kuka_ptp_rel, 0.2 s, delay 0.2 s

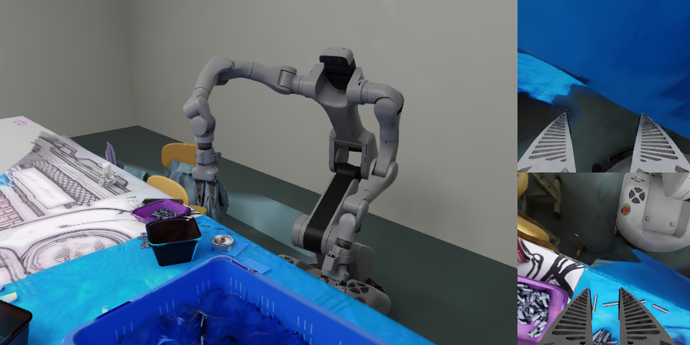R joints 66 -49 -139 -87 -39 60 28, 479 -306 72, 0 0 -100, -20 98 0, 47. L joints 68 -1 0 -101 -1 53 -1, 425 208 -240, 49 -4 -87, -1 -100 4, 119. Base. Camera 1729 849 826, -76 -55 -34, -58 81 0

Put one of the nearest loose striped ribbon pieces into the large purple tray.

R: GRIP(46.4)
SET_base({forward 9.7, left -2.7, turn_left 1.03})
